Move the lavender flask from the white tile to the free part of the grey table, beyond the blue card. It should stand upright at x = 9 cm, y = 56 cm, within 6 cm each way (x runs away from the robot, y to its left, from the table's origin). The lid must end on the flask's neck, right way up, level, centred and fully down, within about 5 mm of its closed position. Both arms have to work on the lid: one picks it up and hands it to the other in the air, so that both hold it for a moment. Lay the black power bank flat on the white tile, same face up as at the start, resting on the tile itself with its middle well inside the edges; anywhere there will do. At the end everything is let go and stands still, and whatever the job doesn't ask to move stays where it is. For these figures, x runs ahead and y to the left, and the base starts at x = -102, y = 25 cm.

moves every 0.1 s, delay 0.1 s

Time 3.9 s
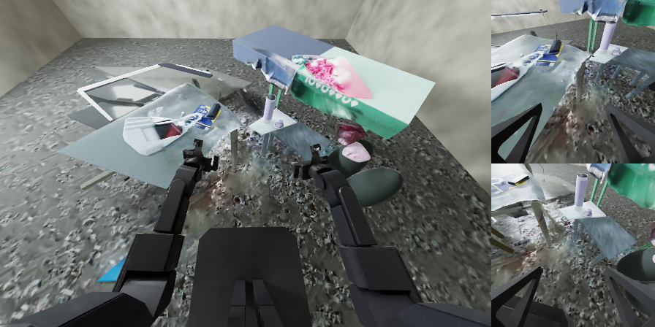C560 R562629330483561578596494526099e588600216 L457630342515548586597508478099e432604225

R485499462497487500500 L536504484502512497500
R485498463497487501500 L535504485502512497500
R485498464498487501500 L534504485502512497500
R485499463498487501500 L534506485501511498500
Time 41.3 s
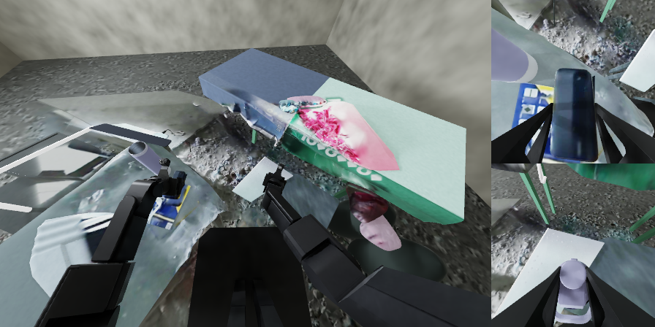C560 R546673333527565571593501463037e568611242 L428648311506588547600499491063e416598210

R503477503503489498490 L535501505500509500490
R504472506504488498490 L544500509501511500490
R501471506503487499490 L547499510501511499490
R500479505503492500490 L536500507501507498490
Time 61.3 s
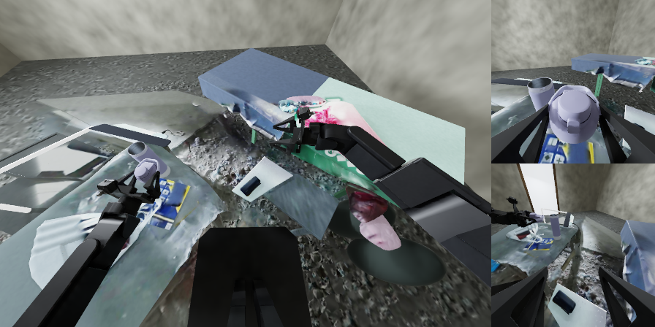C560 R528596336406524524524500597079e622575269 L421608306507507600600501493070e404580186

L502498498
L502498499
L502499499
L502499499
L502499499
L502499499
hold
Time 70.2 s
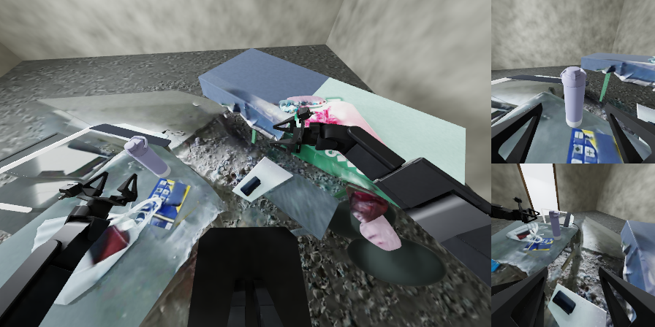C560 R528596336406524524524500597079e622575269 L398609304506507600600501494098e397573186

L498497500
L498498500
hold
hold
hold
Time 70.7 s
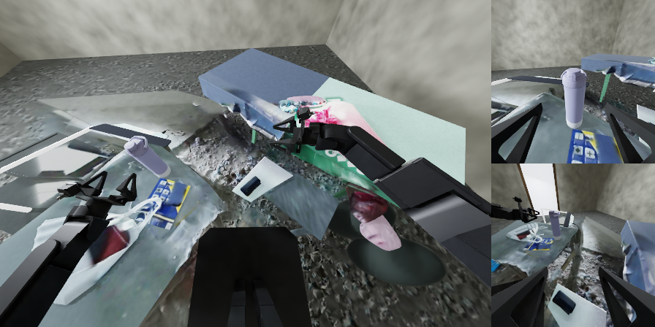C560 R528596336406524524524500597079e622575269 L398609304506506600600501494098e397573186

hold
hold
hold
hold
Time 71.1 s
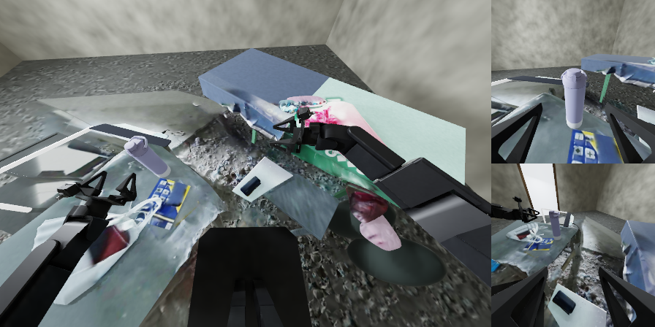C560 R528596336406524524524500597079e622575269 L398609304506506600600501494098e397572186

hold
hold
hold
hold
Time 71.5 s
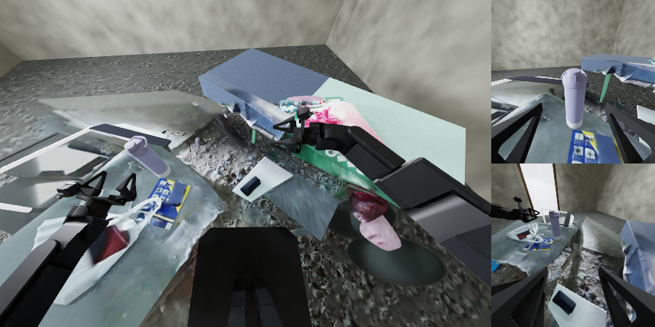C560 R528596336406524524524500597079e622575269 L398608304506506600600501494098e397572186

hold
hold
hold
hold
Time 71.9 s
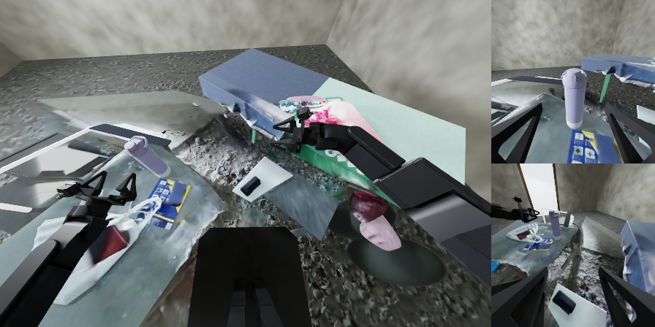C560 R528596336406524524524500597079e622575269 L398608304506506600600501494098e397572186

done
